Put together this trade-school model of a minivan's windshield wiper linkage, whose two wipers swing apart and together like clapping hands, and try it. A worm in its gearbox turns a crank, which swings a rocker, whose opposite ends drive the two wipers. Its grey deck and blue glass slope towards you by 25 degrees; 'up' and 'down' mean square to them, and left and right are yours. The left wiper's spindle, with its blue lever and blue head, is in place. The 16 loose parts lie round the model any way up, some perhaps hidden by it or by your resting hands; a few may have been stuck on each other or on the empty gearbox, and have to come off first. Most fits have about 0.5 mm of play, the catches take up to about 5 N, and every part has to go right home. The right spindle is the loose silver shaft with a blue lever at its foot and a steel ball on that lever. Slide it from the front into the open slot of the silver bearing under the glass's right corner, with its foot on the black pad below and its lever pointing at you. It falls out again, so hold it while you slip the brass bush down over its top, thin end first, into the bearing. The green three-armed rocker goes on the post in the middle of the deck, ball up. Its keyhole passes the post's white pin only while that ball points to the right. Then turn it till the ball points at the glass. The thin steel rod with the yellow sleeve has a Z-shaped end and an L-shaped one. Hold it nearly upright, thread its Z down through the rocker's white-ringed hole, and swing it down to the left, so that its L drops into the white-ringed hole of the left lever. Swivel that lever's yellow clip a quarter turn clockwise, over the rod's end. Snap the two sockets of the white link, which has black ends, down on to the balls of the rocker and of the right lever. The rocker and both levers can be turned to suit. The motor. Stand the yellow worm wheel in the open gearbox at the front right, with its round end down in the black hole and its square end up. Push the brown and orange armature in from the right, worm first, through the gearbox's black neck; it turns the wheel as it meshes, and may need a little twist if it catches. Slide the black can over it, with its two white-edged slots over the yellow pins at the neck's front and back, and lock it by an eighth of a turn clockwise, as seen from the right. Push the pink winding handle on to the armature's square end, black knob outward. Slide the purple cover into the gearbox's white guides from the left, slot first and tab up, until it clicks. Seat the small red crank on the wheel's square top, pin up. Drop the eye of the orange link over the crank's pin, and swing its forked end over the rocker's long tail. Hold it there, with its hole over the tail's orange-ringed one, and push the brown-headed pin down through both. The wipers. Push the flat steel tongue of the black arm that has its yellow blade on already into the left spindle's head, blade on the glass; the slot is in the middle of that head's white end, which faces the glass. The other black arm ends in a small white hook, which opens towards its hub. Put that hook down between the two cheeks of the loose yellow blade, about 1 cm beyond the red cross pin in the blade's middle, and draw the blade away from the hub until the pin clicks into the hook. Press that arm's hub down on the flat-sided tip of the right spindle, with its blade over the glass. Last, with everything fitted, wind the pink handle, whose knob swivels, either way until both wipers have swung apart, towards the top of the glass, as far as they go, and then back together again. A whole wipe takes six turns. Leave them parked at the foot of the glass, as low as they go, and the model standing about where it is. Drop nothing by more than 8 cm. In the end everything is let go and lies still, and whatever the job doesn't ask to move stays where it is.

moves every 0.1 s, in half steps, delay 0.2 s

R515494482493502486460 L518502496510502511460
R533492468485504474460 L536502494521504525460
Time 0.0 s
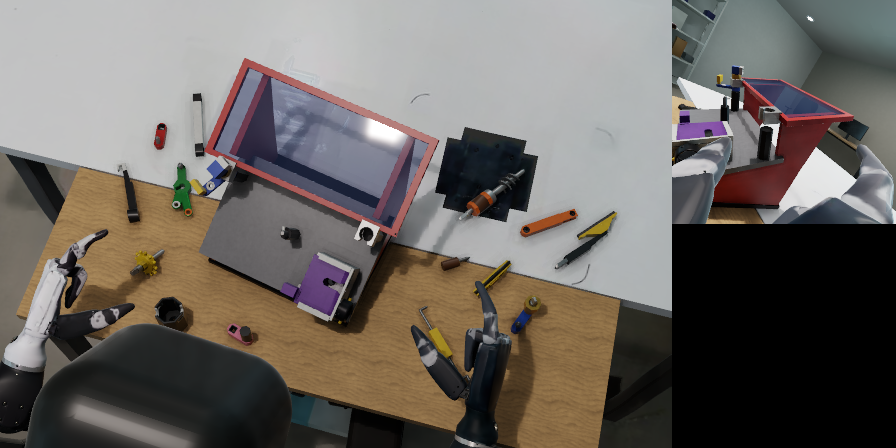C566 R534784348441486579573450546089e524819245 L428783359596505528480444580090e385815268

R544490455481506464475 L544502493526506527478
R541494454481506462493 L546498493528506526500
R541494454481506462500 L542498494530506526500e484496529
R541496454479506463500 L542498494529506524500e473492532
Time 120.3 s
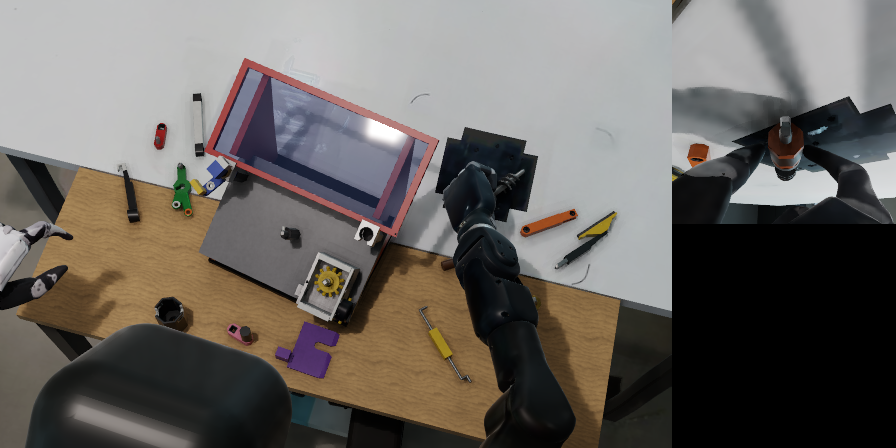C566 R556825406551575541439498579027e556774310 L413775363564568535518442579034e338729304

hold
R499502498498500501476
R499500498498500501476
R500500500500500500483
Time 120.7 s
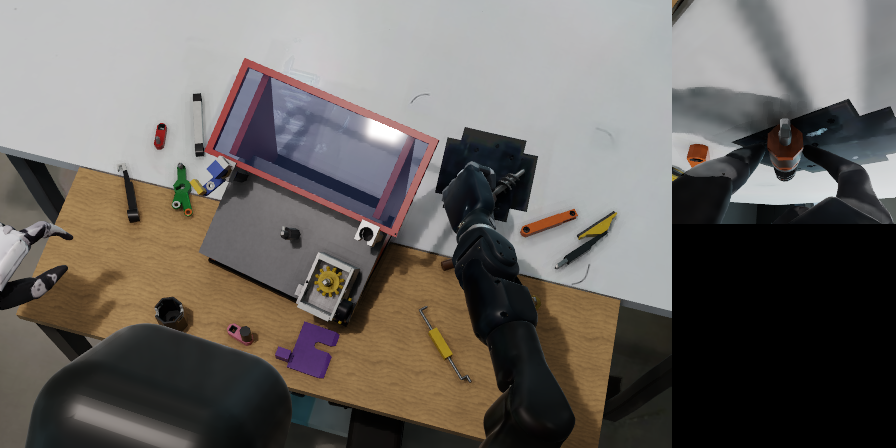C566 R555825406551575541439499579025e556774310 L413775363564568535518442579034e338729304

R500500500500500500483
R500500500500500500483
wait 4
R500492500
R502484499
R502468499
R507456502
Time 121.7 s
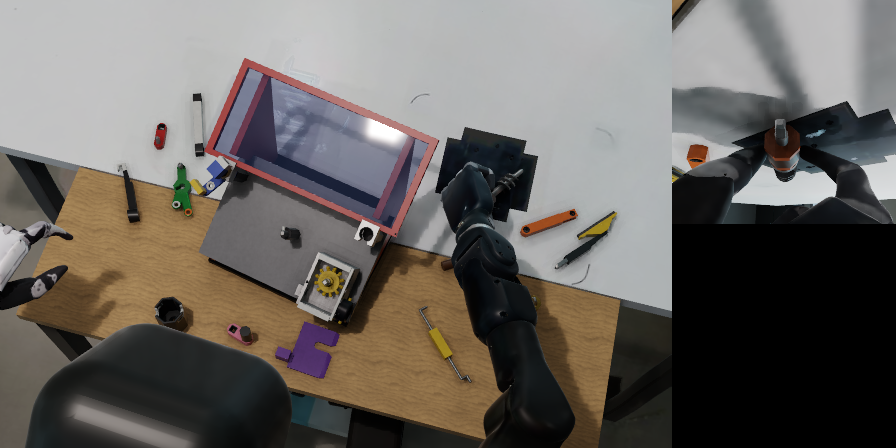C566 R554825406551576541438499578022e556774310 L413775363564568535518442579034e338729304

R508466504
R508480504
R505492502
R504494501
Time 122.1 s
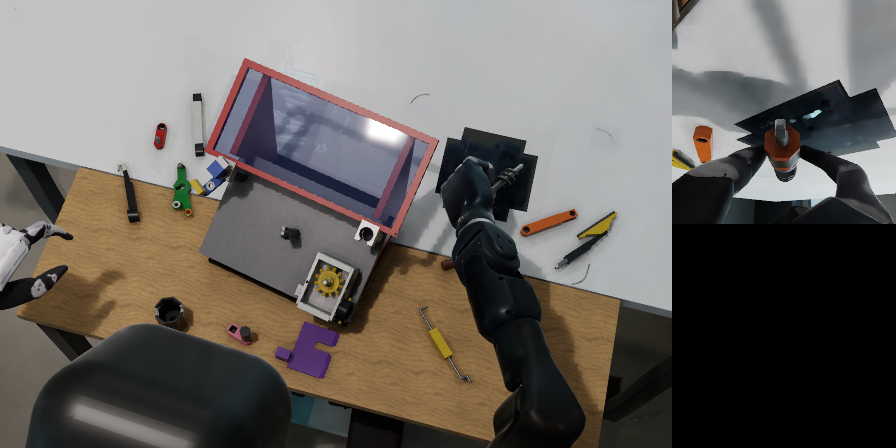C566 R554820406551575541438500578022e558772310 L413775363564568535518442579034e338729304

R503494501
R503494501
R503496501
R501496502
hold
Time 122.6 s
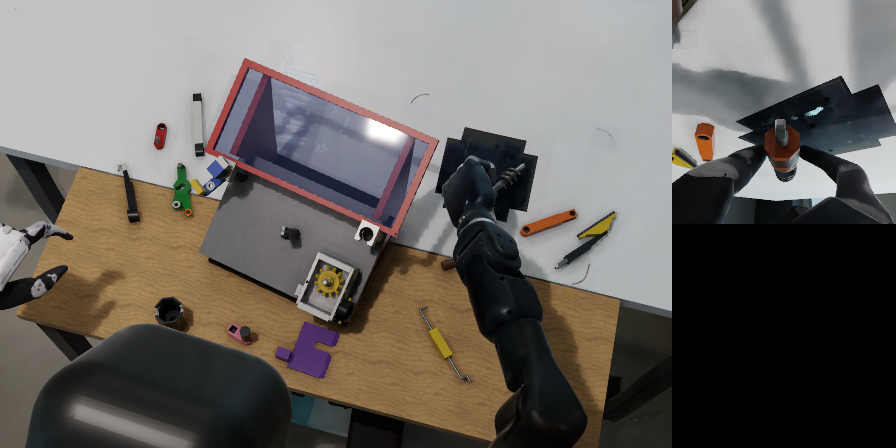C566 R555820406551575541438500579022e559772310 L413775363564568535518442579034e338729304

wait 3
R497486484499500511490
R493472468500500519490
R500474458500498536490
R509488453498498551490
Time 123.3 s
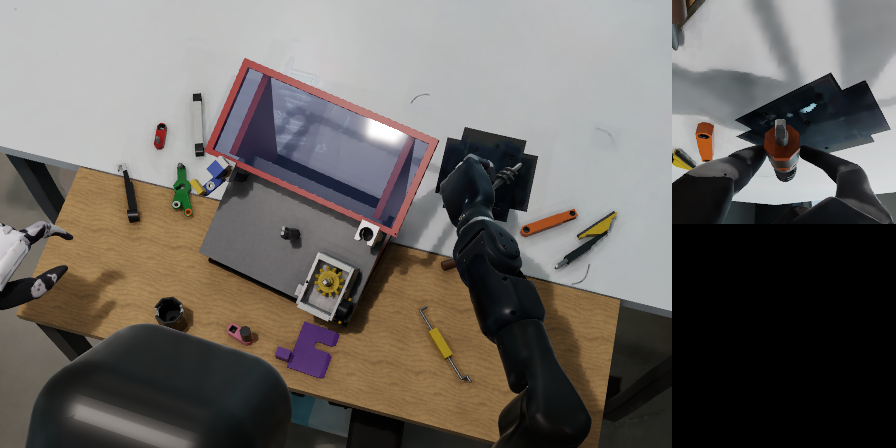C566 R553817405547578542438495578022e561772308 L413775363564568535518442579034e338729304

R516496448500500555490
R514500442500502555490
R507502440498502558490e545510440
R503504442498504558490e541510440
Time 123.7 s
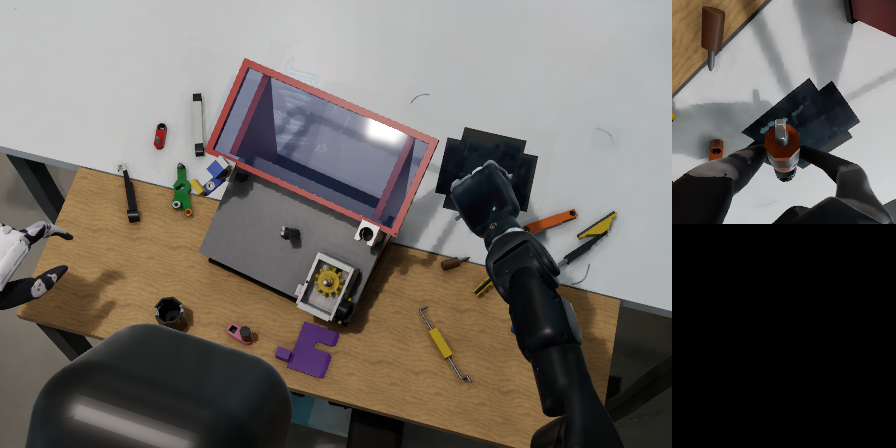C566 R551810398514589544443471577022e569773300 L413775363564568535518442579034e338729304

R512496447502508554490
R508494449502510556490
R498504446498510558490
R493512443498508558490
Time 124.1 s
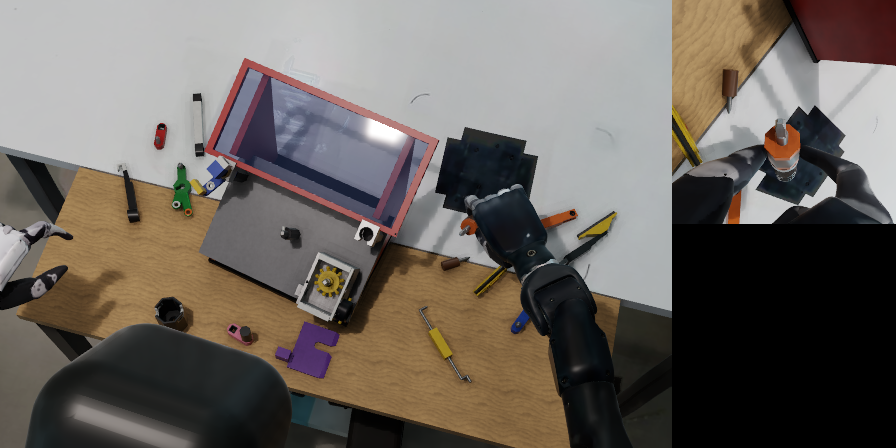C566 R549805388473584547466446577022e576777288 L413775363564568535518442579034e338729304

R489510444498510558490e507536439
R486512446497512558490e502538438
R490506451498514556490
R492506452497518558490
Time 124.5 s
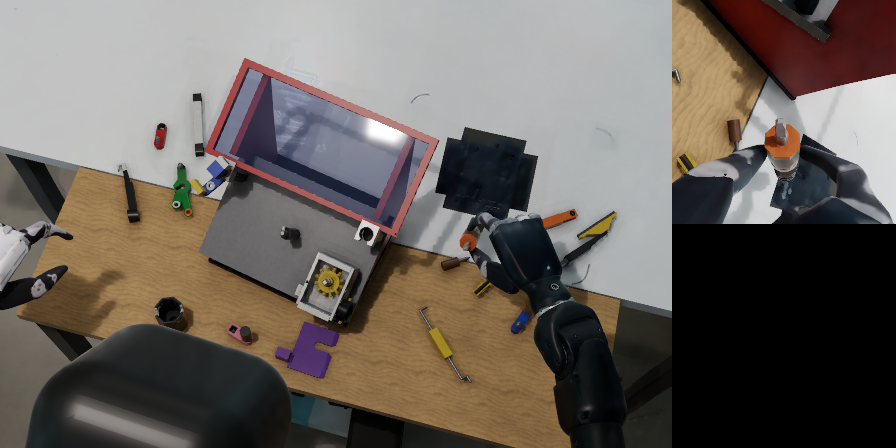C566 R547803380446568550492437577022e577783279 L413775363564568535518442579034e338729304

R483510451495518559490
R474514450495516559490
R472512450493516561490
R474512454493516561490
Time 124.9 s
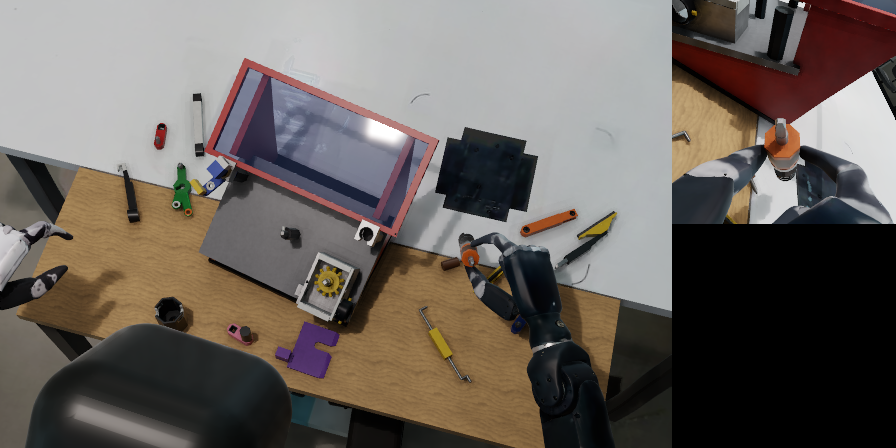C566 R546799373430542557526441576022e574791268 L413775363564568535518442579034e338729304

R472512455491516560490
R471510457489518561490
R471508457489518561490
R469508458489516561490
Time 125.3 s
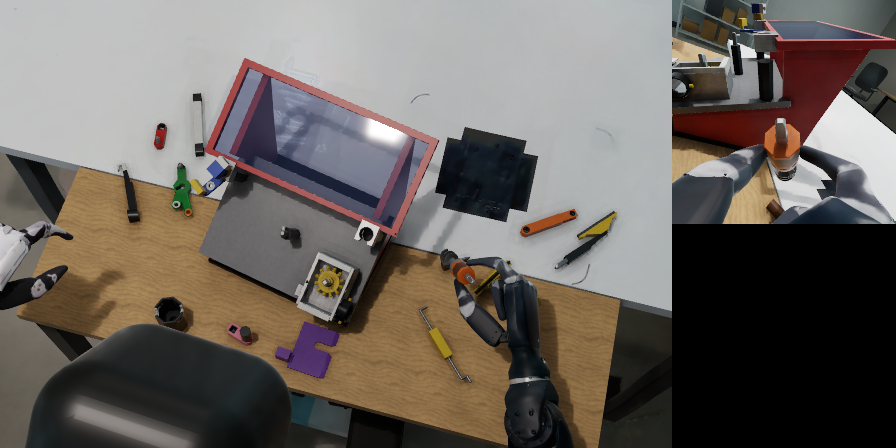C566 R543798366425513565556461573022e567800258 L413775363564568535518442579034e338729304

R469508458487516561490
R469506460487516561490
R470508462485514560490
R471508464483512561490
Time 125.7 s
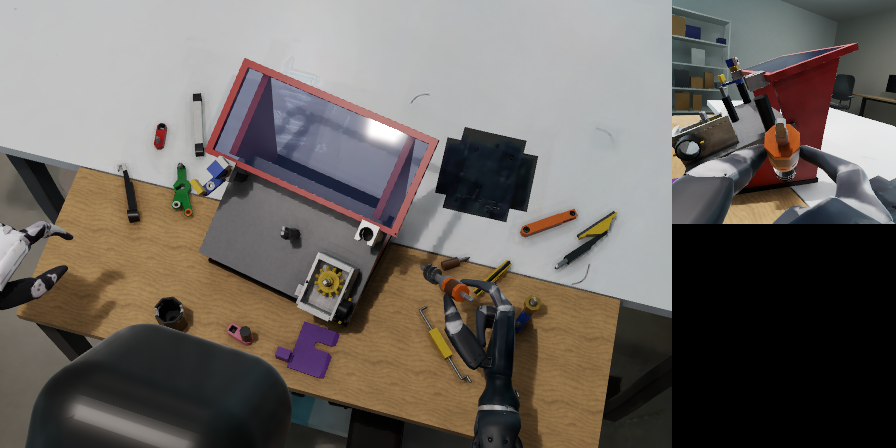C566 R539796358435486575576498565022e555809249 L413775363564568535518442579035e338729304

R471508465483512561490
R471508465483510561490
R472512467483506561490e460512476
R474514469482506559490e478506478
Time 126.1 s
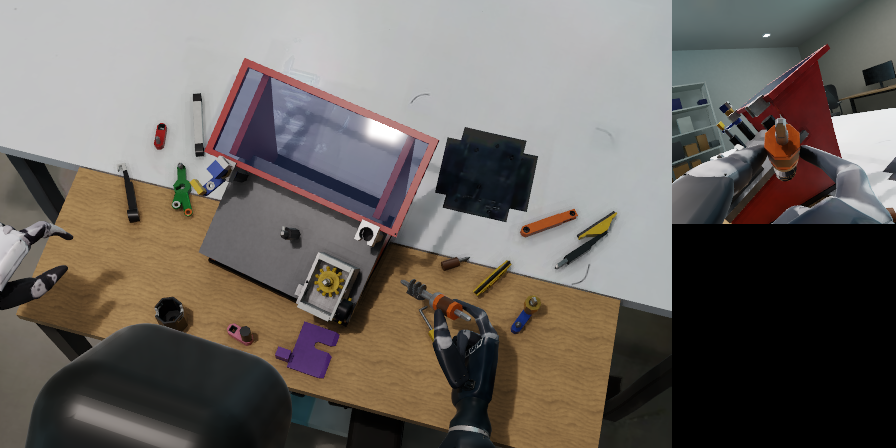C566 R535797352449473582575533558022e545814244 L413775363564568535518442579035e338729304

R485518469479504556490
R492520471479502556490
R483528474479496556490e504496482
R480532477479492556490e526490483
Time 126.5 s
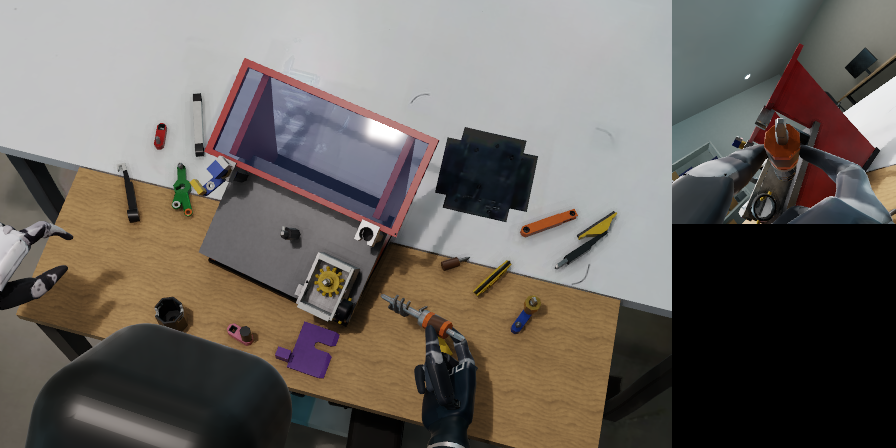C566 R532800346467466588550572547022e540815240 L413775363564568535518442579035e338729304

R490534484482494540490
R495538491486496528490
R479536505493498515490e513496502
R470528517e507500514
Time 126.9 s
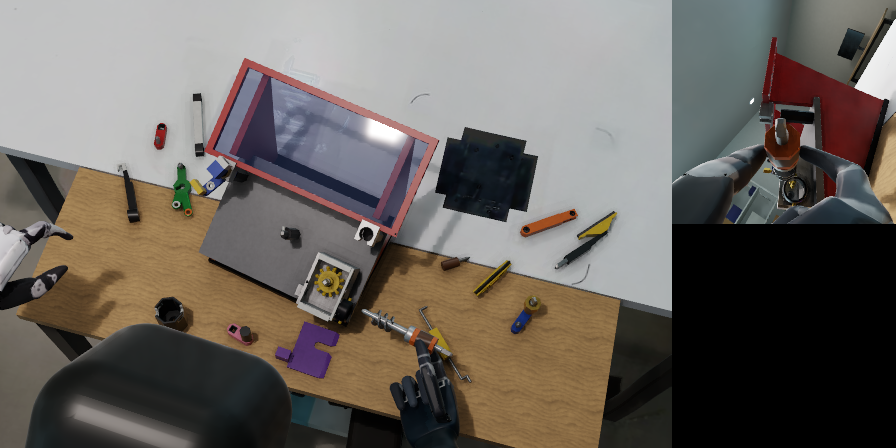C566 R527806343472467590521589540022e541815238 L413775363564568535518442579035e338729304

R486510513
R503496509
hold
hold
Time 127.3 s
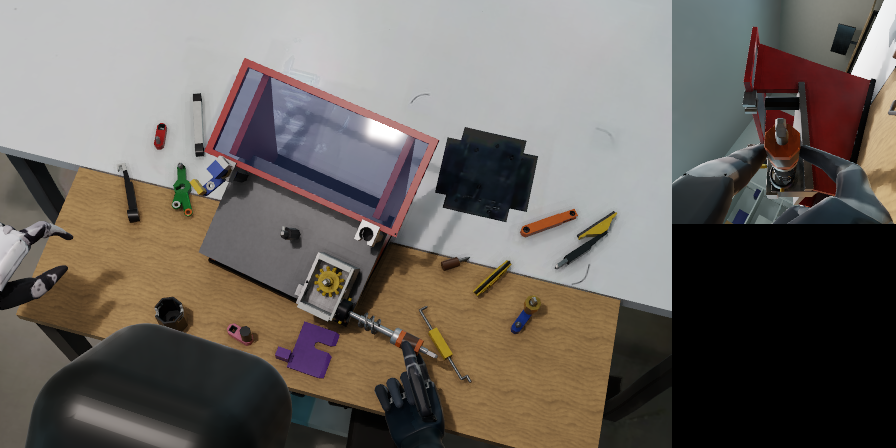C566 R523810345472468591519591538022e542814238 L413775363564568535518442579035e338729304

hold
hold
hold
hold
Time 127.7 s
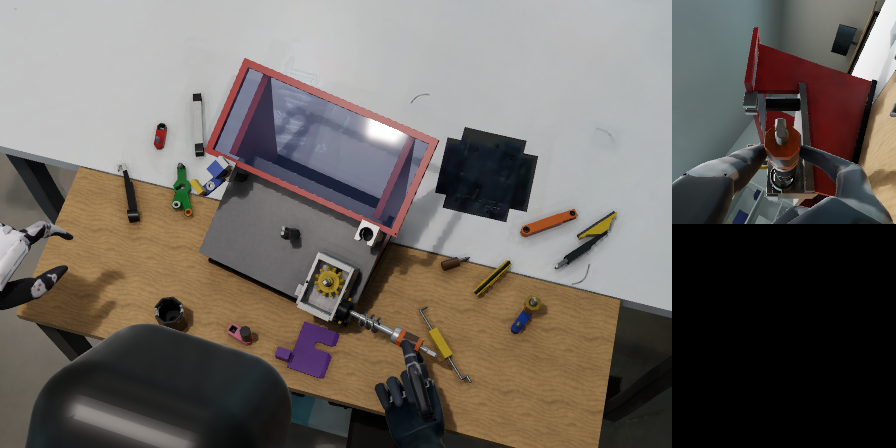C566 R523810345473468591519591538022e542815239 L413775363564568535518442579035e338729304

R496500501501498502490
R491502505501496504490
R487502506501494504490
R487502506501494504490e518494511
R487500506501494504490e521494512
R494498508501494502490
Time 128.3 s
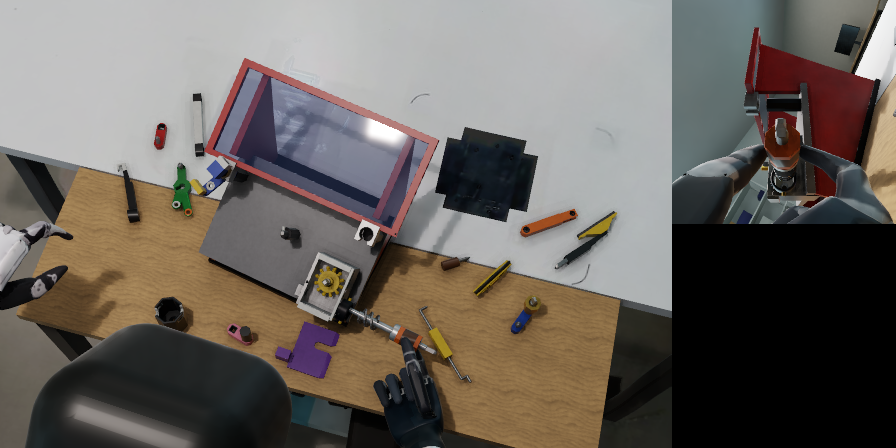C566 R522810346472466590516590540022e542815240 L413775363564568535518442579035e338729304

R502498506
hold
hold
hold
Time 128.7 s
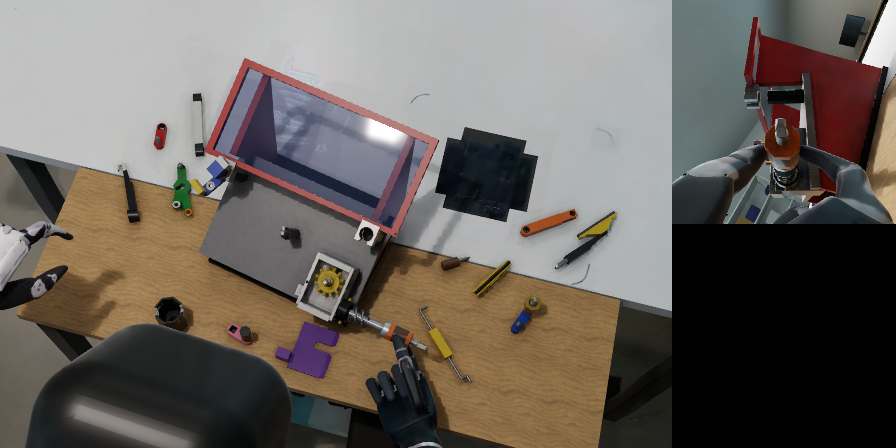C566 R520810347470465589513590541022e544814241 L413775363564568535518442579035e338729304

R496502501
R495502504
R493500504499502498490
R492500503
R489500504
R489498506
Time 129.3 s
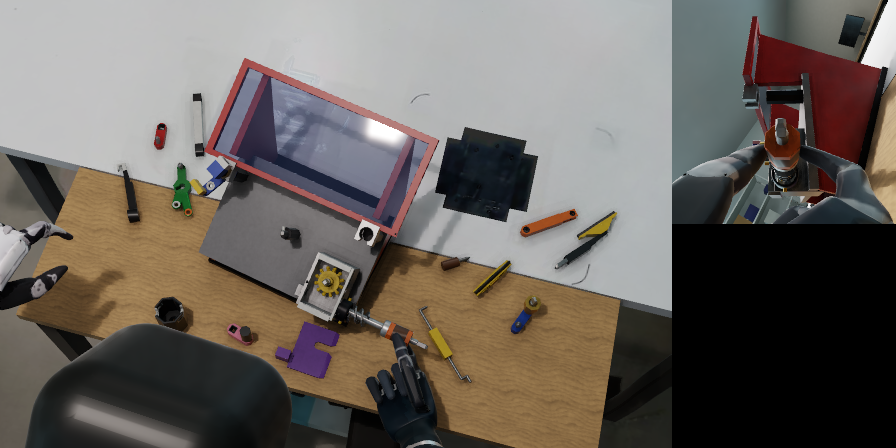C566 R520810348469465589514590540022e544814242 L413775363564568535518442579035e338729304

R486500507
R481500506
R481498506
R483498506
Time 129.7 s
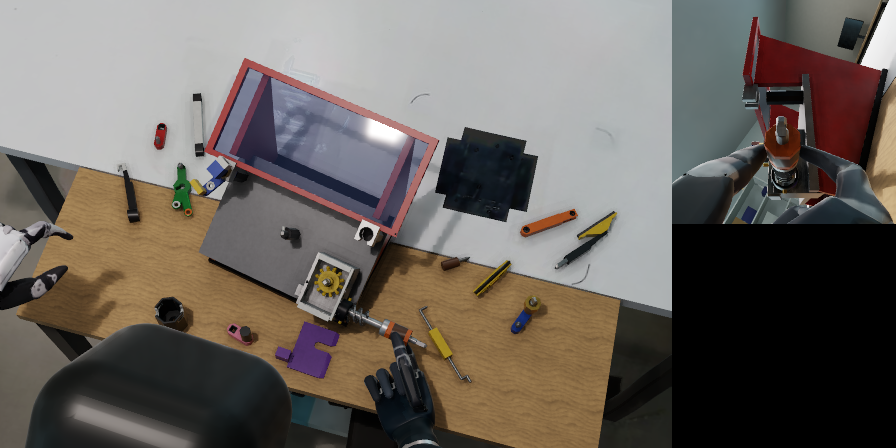C566 R519810348471465589515590540022e543815242 L413775363564568535518442579035e338729304

R482500504
R482500504
R482500502e504500507
R482500502
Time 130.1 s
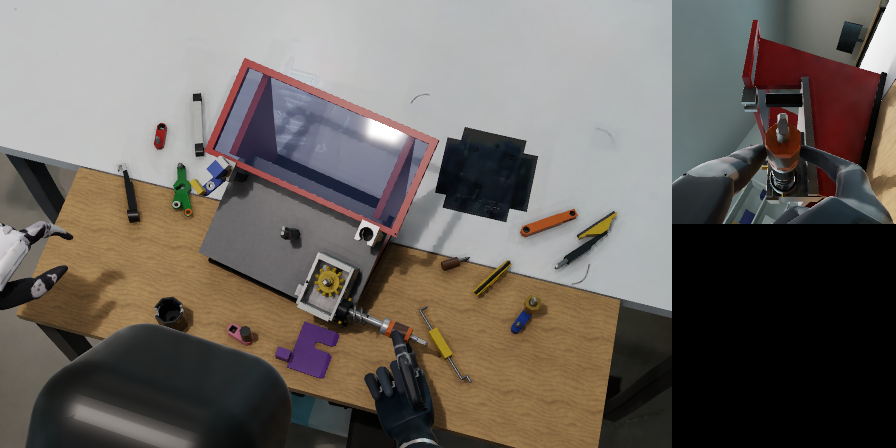C566 R520810349472465589516590540022e543815243 L413775363564568535518442579035e338729304

R492498503
R496500499
hold
hold
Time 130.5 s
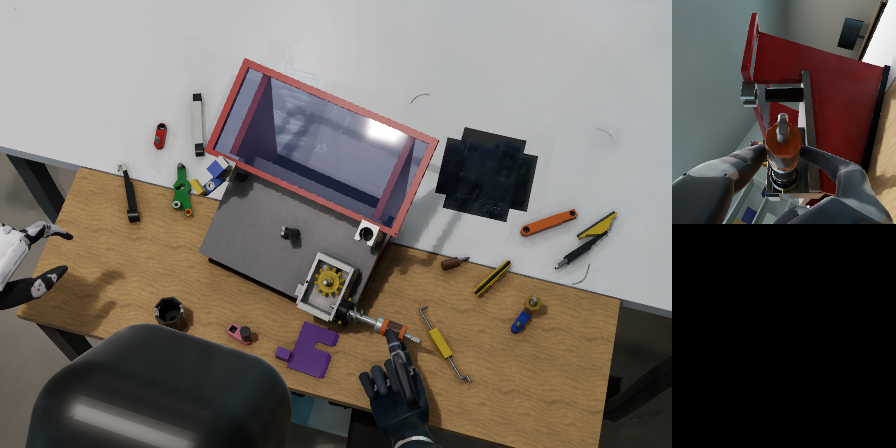C566 R518810349471465589515590540022e543815244 L413775363564568535518442579035e338729304

R494500500
R491500503
R487500505
R485500505
R485500505
R487500505
